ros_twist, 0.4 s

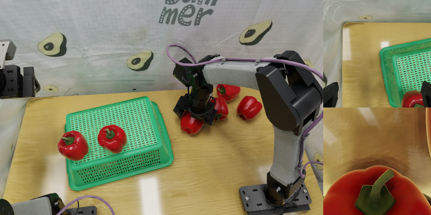R 273 -116 32, -14 7 -99, -53 -85 1, 80. L 276 345 299, 45 -4 -89, -4 -100 2, 89. Camera -103 38 773, 51 -6 -86, -12 -99 0

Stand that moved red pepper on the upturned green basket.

right_twist: {linear: {x: 0.014, y: 0.060, z: 0.154}, angular: {x: 0.17, y: -0.04, z: 0.39}}
right_gripper: {position: 0.068}
left_twist: {linear: {x: -0.001, y: 0.000, z: 0.001}, angular: {x: 0.00, y: 0.00, z: 0.00}}
left_gripper: {position: 0.090}
